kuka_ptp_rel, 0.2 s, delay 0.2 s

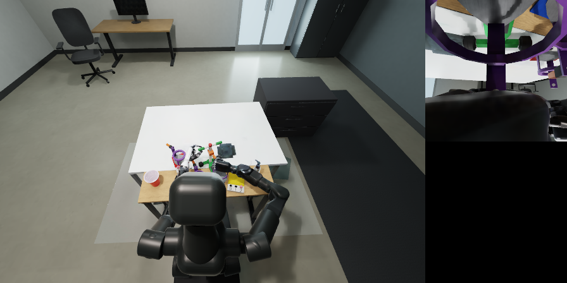R joints -58 -42 63 7 -104 -4 -30, 525 -45 160, 74 35 -58, -43 90 0, 20, tips -54 94 165, -58 134 178, -50 91 113, -69 94 108, -86 95 101. L joints -36 6 -5 8 14 7 2, 578 56 224, 39 -90 -17, 83 27 48, 20, tips -4 119 151, -4 164 160, 16 107 102, 27 112 103, 43 113 105. Camera -95 -35 1141, 63 1 -78, 2 -100 0

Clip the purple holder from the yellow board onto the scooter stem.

R: PTP_REL {A1 -0.73, A2 0.47, A3 0.26, A4 1.22, A5 0.38, A6 -0.57, A7 -0.44}
R: GRIP(0.0)
L: GRIP(0.0)
